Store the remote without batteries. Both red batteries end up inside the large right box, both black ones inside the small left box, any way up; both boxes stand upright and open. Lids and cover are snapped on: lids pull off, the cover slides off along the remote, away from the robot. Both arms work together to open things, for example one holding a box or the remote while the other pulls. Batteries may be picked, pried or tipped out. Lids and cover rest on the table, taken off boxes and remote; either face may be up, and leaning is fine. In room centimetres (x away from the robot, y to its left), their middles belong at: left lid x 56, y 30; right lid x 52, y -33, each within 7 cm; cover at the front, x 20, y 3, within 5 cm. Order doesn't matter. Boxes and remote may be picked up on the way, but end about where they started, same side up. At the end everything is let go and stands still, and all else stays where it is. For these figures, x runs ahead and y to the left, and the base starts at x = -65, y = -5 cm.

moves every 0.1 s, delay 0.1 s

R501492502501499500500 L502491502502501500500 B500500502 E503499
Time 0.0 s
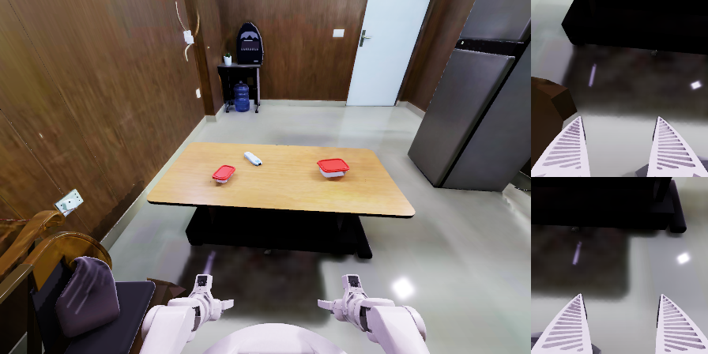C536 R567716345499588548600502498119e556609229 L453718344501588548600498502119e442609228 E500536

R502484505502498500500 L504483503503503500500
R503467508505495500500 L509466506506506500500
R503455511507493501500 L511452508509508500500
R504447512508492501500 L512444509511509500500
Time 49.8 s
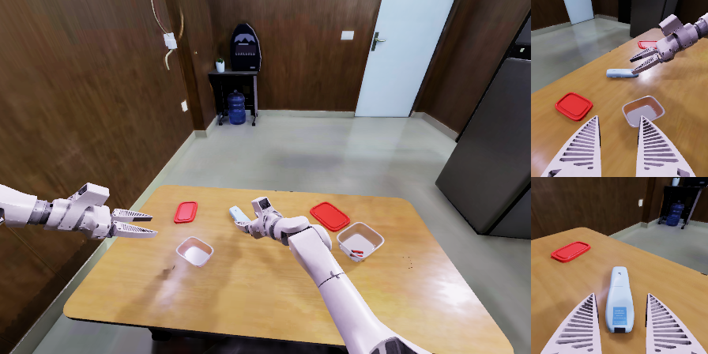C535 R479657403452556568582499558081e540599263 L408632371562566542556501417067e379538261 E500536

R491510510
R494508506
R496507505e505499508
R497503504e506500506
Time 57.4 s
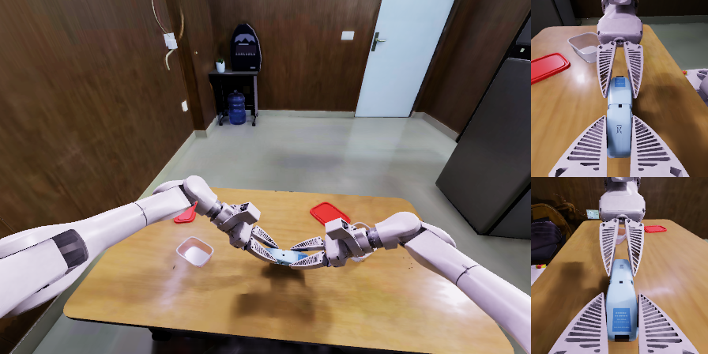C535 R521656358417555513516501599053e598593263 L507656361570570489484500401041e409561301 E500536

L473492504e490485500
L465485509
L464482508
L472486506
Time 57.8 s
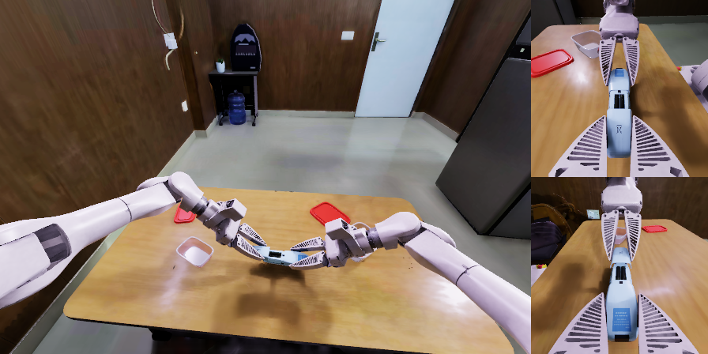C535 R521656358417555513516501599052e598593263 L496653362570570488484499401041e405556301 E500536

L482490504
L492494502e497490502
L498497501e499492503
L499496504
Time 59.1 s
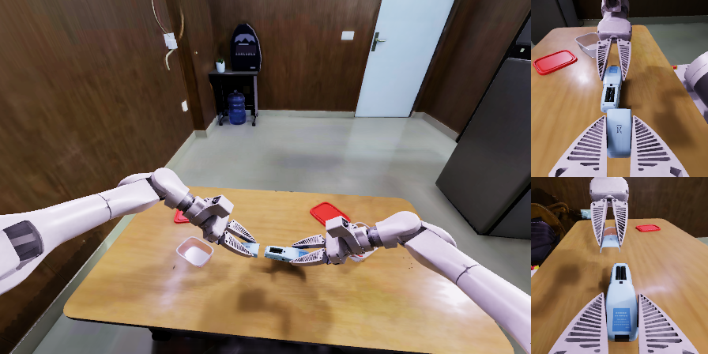C535 R523656363419555518522500598052e598593263 L489649360571570491486501401041e398551296 E500536

R494485521500511501490e505499495 L475513444499492501490
R489483510500509500490e507499490 L474517441499492502490
R488482502499507499490 L485526456498495502490
R487481500499507500490 L496533471498498501490
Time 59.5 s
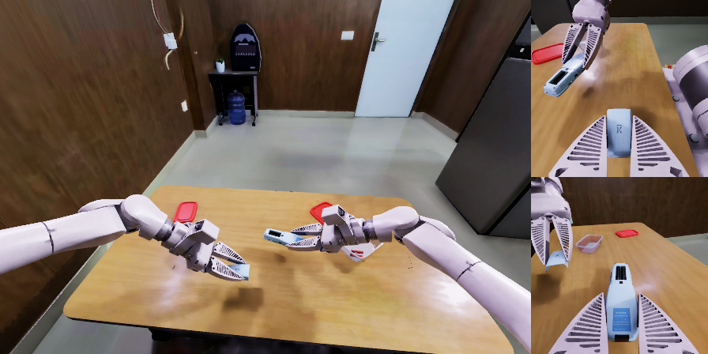C535 R520649372422554531536499593052e599593262 L481653341571570499497501400041e386546280 E500536

R489485499499505500490 L502528486
R491489497499504500490 L502522493
R495494499 L501515498
R497499497 L500510498
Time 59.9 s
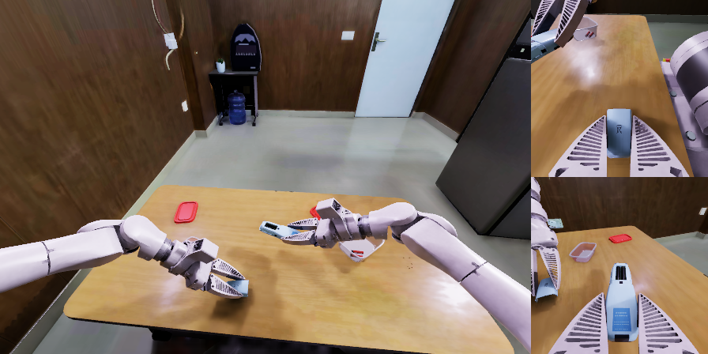C535 R517643373425555536543500590052e600594259 L481663336571570499498500400041e386549279 E500536

R499501498 L499505499500500500523
L499504499500500501523
L499503499500500501517
L499502499
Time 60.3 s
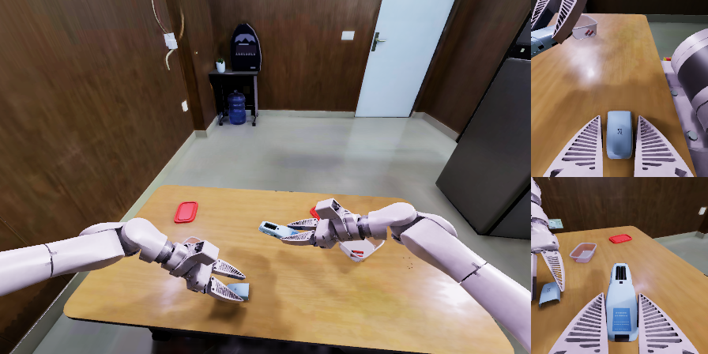C535 R517643372425555536543500590052e600594259 L481664336571570499498500400060e386550279 E500536

L499502499
L499503499
L499502499
hold
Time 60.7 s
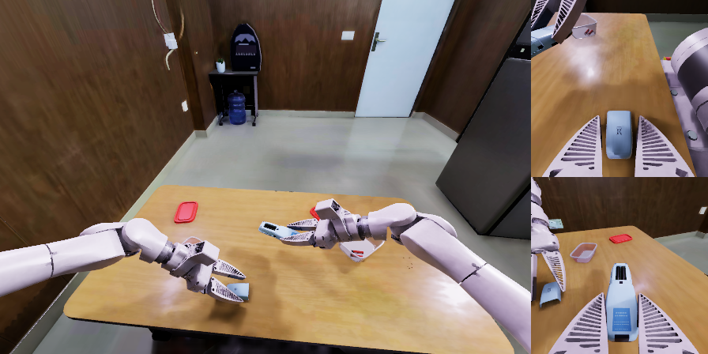C535 R516643372425555536543500590052e600594259 L481665336571571499498500400062e386550279 E500536

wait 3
R493499499502498498490 L495492500
R487498499504497497490 L490484500
R472495499510496492490 L477469503500498499487
R459492499514494489490 L467457507501496499487
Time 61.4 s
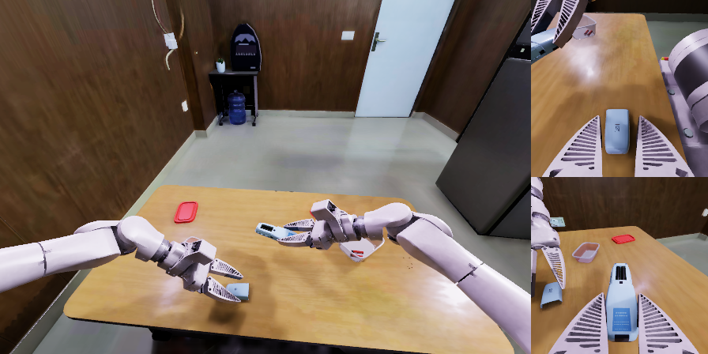C535 R512643371426556536541495591052e599594259 L478661335571571499499499400059e385547277 E500536

R447487496516492487490 L454459515501491500493
R445485499518491486490 L447466520501487500500
R444482500519491486490 L443471523501485500500
R444481502520492486490 L443472525501484499500
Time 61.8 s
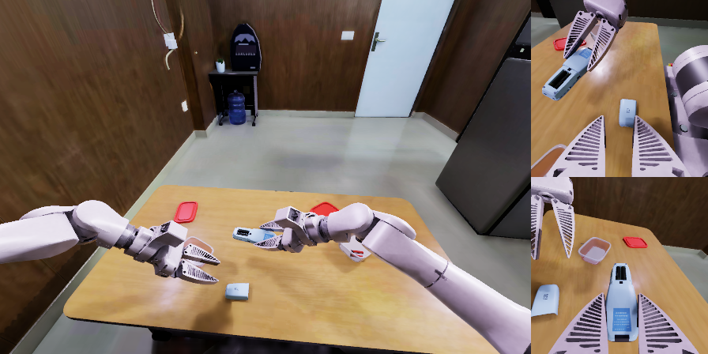C535 R491642368433562540527469591052e594596263 L461645343570570510512502401048e380535269 E500536

R443484502520492487490 L438485514496481499500e498503464
R442486503519492487490 L427490515494477499500e498501467
R445493504518492487490 L422490525493474499500e498503473
R449500507518493487490 L420493531493473500500e498507480
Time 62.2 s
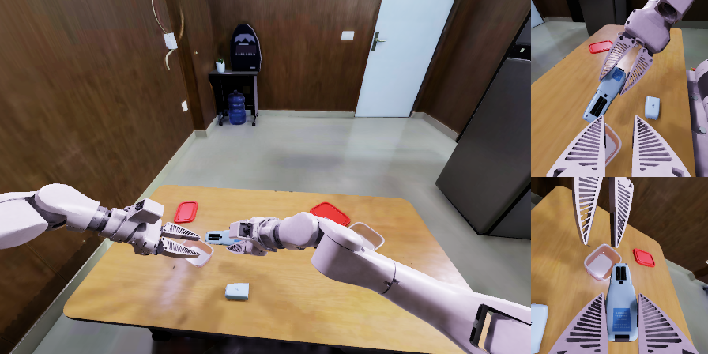C535 R468640365440564548506444583052e584597272 L445635356568569524529505404048e379533262 E500536

R458504506515494489490 L430501534493475500500
R465503506512495492490 L448502538495479500500
R477502506509497494490 L457490551499482502500
R486501505506498496490 L457485557501482503500e503526514
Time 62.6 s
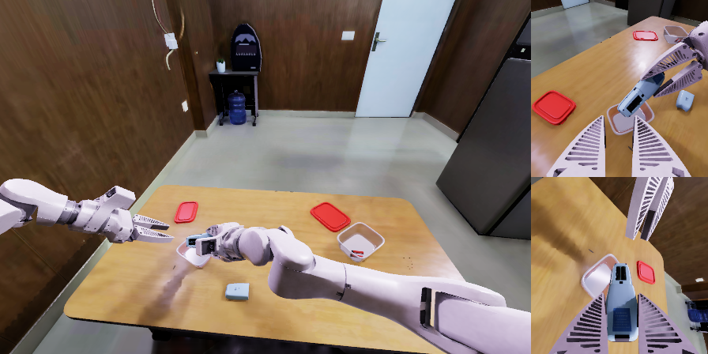C535 R452643365444563554491431572052e572596279 L419636370556574538558498418048e379538259 E500536

R495498506504500498490 L464484551501484501500e504526514
R499498506 L475489541500487499500
R501498505 L483492529501492500500
R502499504 L489489522502494500500
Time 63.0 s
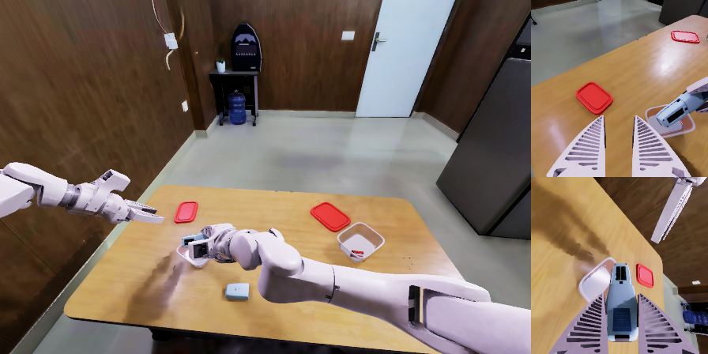C535 R449643366445563555489429570052e569596280 L406634386545576547573500431048e381545265 E500536

R502499504 L494494510501497500500
R502498504 L498497503
R502499503 L499499501
R501500502
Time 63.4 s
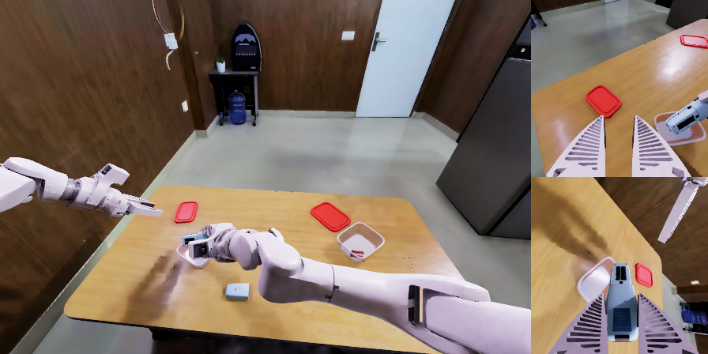C535 R449643366446562556489428569052e569596280 L403632390543575550575501434048e381545267 E500536

hold
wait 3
R499501500505497497490
R499502501511494494490
R499503502518490490490
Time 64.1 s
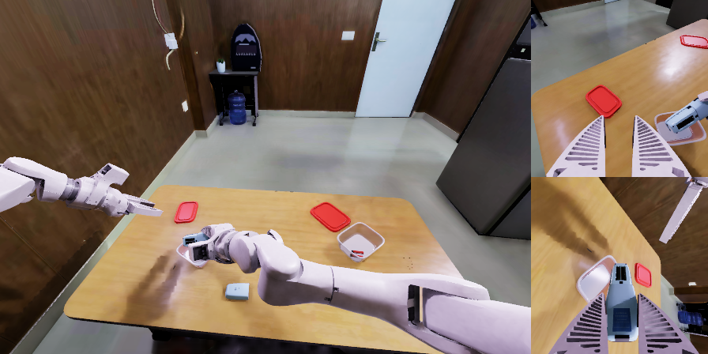C535 R449644367446561558485425565052e570595281 L403632390543575550575501434048e381545267 E500536

R498503503524487486490
R498503504526485485490
R498501506526485486490
R500501505526484487490
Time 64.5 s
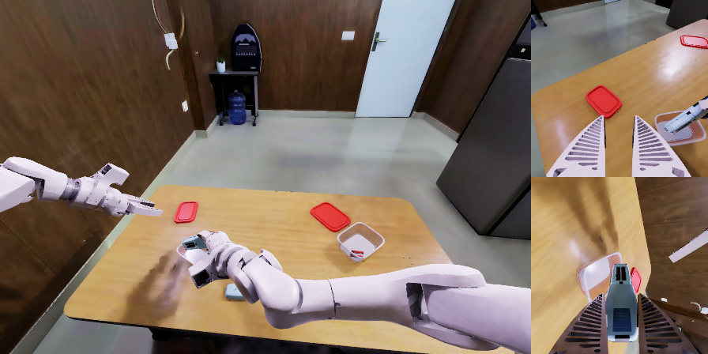C535 R448646366445551566459415532052e574592284 L403632390543575550575501434048e381545267 E500536

R500501504525484487490
R500501504523484487490
R500499504522483488490
R500498504519484490490
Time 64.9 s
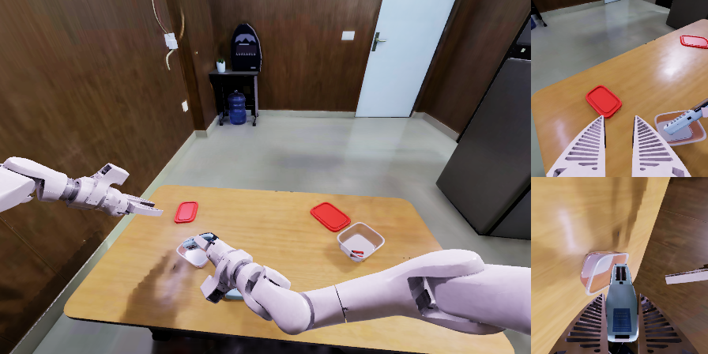C535 R447646367437538568441420490052e579589288 L403632390543575550575501434048e381545267 E500536

R501499504517486491490
R500499503517486491490
R501499503517486491490
R501499503517486491490
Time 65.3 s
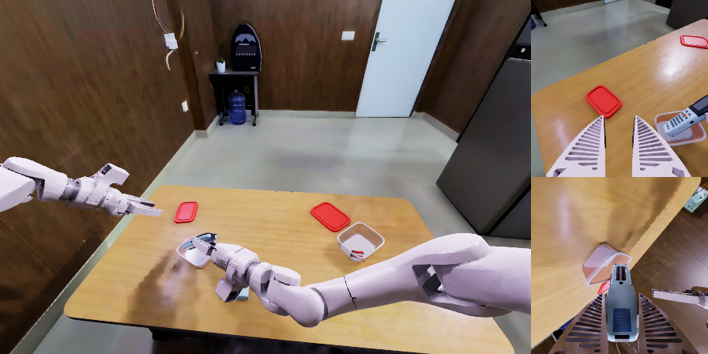C535 R447645367428530562437435458052e583584292 L403632390543575550575501434048e381545267 E500536

R501499503516485491490
R501499503512488493490
R501499505509492495490
R500500502505496497490
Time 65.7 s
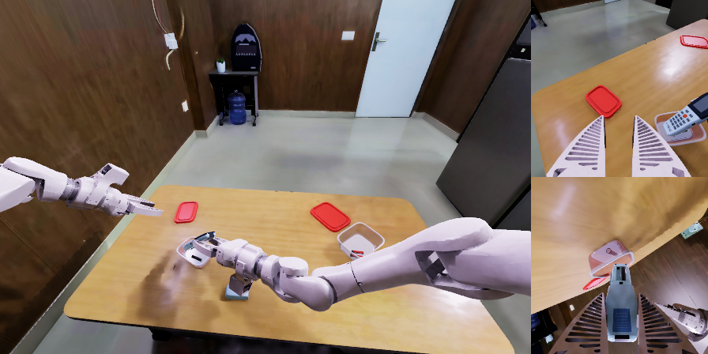C535 R447645367420527554441452435052e585579296 L403632390543575550575501434048e381545267 E500536

hold
hold
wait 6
R501497500496505503490
R502493500491509506490
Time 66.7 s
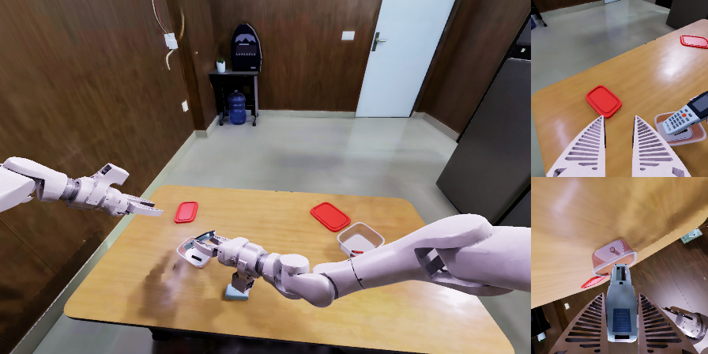C535 R447645368420527553441455433052e585579296 L403632390543575550575501434048e381545267 E500536

R504488499483515511490
R507486499478519515490
R507489496476519516490
R508494496474519516490
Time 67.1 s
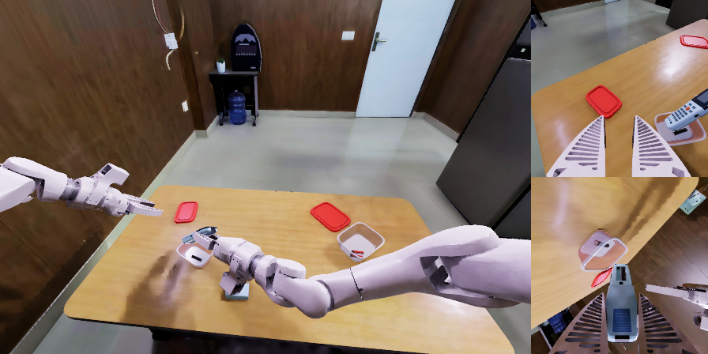C535 R448639368428528563438433459052e585582293 L403632390543575550575501434048e381546267 E500536

R508496496473518516490 Le501507500
R508497494473517516490 Le501508500
R510500496474517516490 L502503498
R511502498474517516490
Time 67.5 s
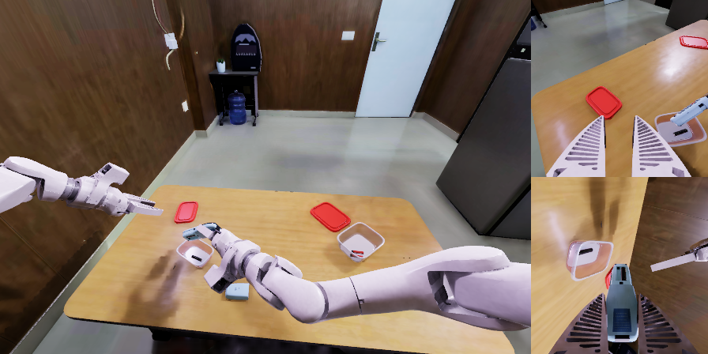C535 R451636368437536568452412502051e584588287 L404632391543575550575501434048e381547267 E500536

R513507502475517517490
R513509506476518519490
R515514511477518520490 L507501504499496498500
R515516513479518520490 L513503507497493496500
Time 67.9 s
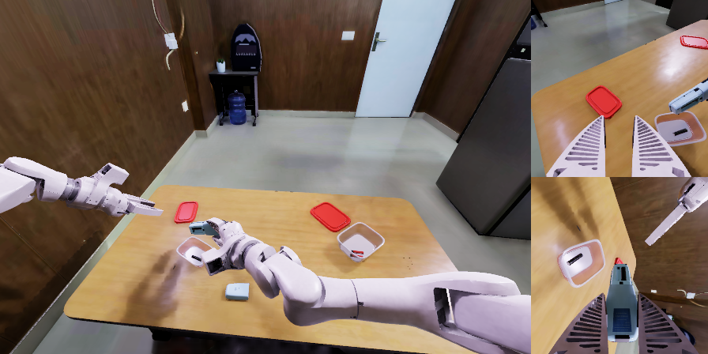C535 R456636373443543570481410540051e581594279 L403632391543575550576500435048e382548267 E500536

R517520516480518521490 L529506514495485490500
R517523518480518521490 L540506522495478486500
R516524517480518521490 L551510523493475484500
R515522518480519522490 L556513523492473483500
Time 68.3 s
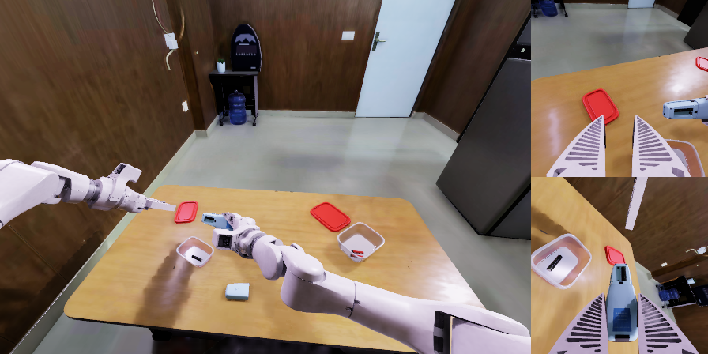C535 R464640383448545573521424562051e574600269 L414635397539573556589486457048e386558269 E500536

R514522518480519522490 L560512524492473482500
R514522519480519522490 L564513524492474481500
R513520519480518522490 L569512525492474480500
R513519519481518522490 L569511527493474480500
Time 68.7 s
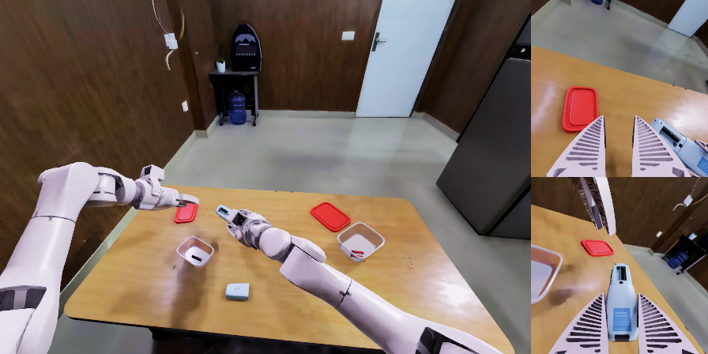C535 R471646393454549574559455567051e562603264 L432640407531572562593463497048e405581276 E500536

R512520521481519522490 L564513528491471481500e590537524
R511521521481519522490 L575514527491472481500e592525522
R502524521486513516490 L566514526491477490500e575508523
R493527520491508510490 L559513521491486499500
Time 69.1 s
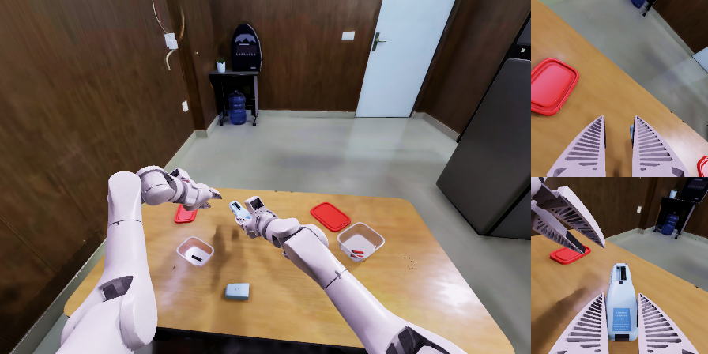C535 R478653403458554573583491555051e550601265 L453646416521575563579449534048e434593284 E500536

R493522514496504506490 L539514518491493509500
R495517508 L533514515491497513500
R499513502 L521509511493499510500
R499508501 L514504508496499506500
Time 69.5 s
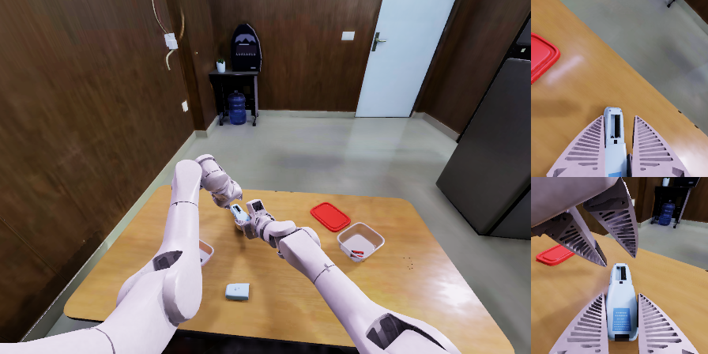C535 R476662408458555572586499551051e544598269 L469653421506584554580464547048e449588294 E500536

R499504500 L504501505498499504500
R499502499 L502499502
L499499501
hold
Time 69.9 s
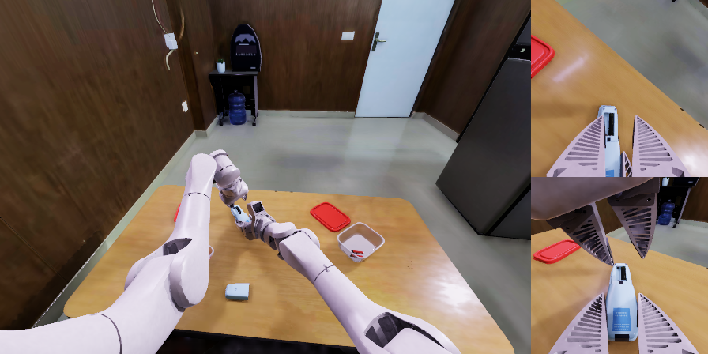C535 R476664408458554572586499551051e544598270 L471654422502586552582469548048e451584298 E500536

L498499501
L498499501
hold
hold
hold
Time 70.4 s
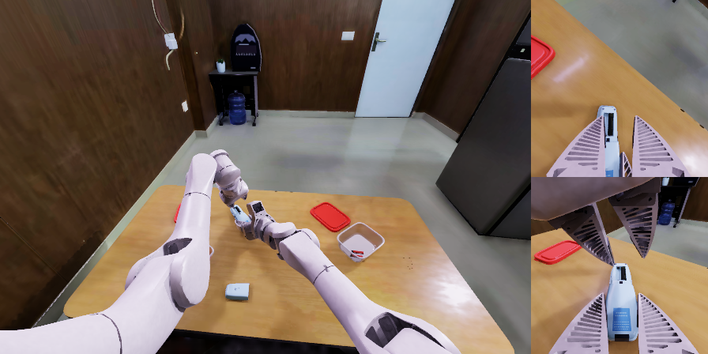C535 R476664408457554572586500551051e544598270 L471653423501585552582469549048e451584298 E500536

hold
L504506501
L508511501
L509512501500500499500
L507511500
L504510500501500499500
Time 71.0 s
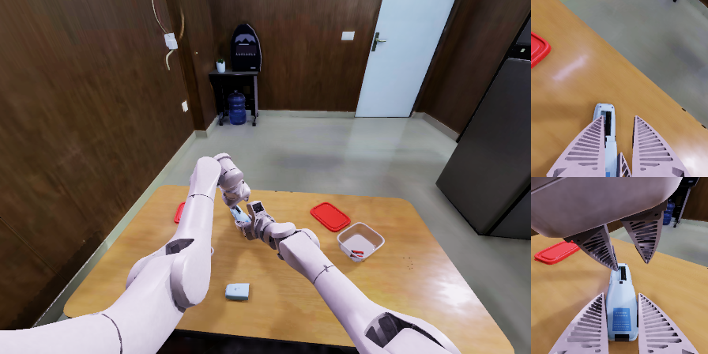C535 R476664408457554572586500551051e544598270 L473657423501585552581469549048e451584298 E500536

L502509500502500498500
L500509498
L499508499501500499500
L500505500
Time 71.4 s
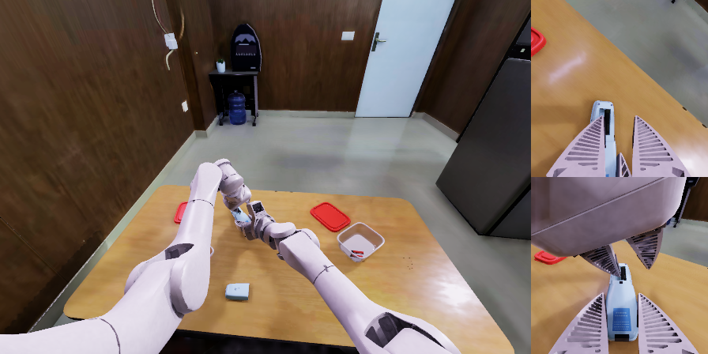C535 R476664408457554572586500551051e544598270 L474660423503584554580466549048e451585297 E500536

L500503499
L501502499
L501501499
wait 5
L500500499502500495500
L500500498505500490500
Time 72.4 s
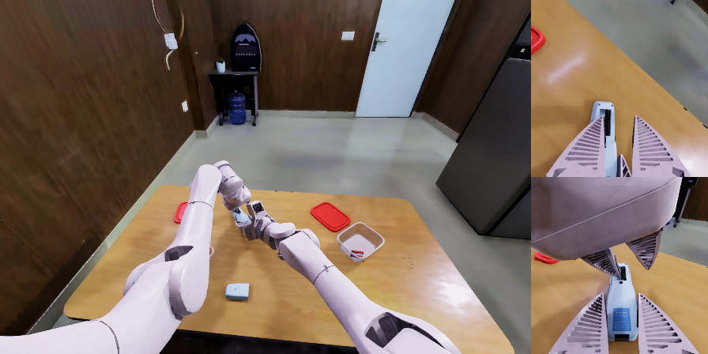C535 R476664408457554572586500551051e544598270 L474661423504584554580465549048e450586296 E500536

L499499497508500487500
L499499496509500486500
L498499496509500486500
L498499495508500485500
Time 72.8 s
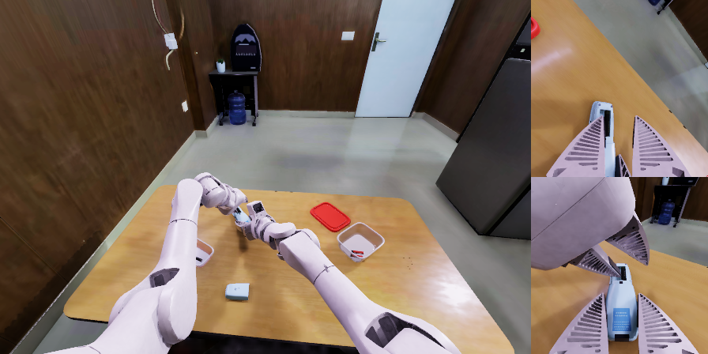C535 R476664408457554572586500551051e544598270 L474659423518575563572446544049e446593287 E500536

L498500495508500485500
L498500495508501486500e480509478
L497500495509501486500e480507480
L496501495509500486500
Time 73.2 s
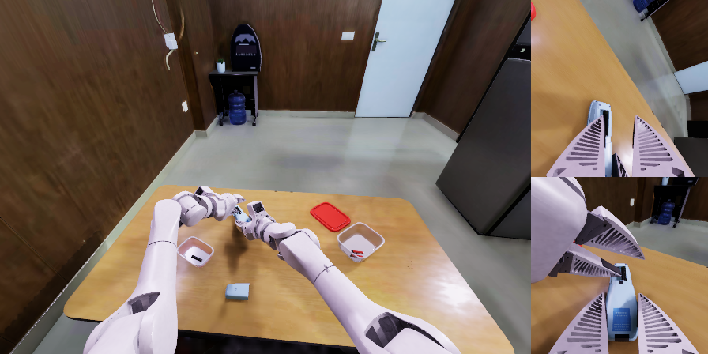C535 R476664408458554572586500550051e544598270 L473657423533561572558427535049e439597279 E500536

L497502496507499488500
L497502496505500490500
L498503497502500494500
L499504498
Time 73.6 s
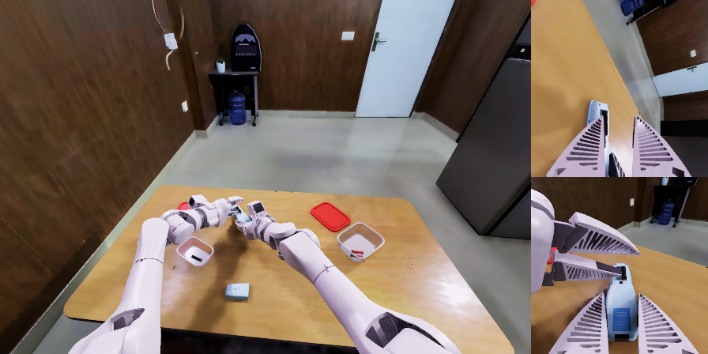C535 R476664408458554572586500550051e544598270 L472656422542547577546415527049e435598274 E500536

L498498497498500502500
L496493495496500505500
L495491495496500506500
L498489497496500506500
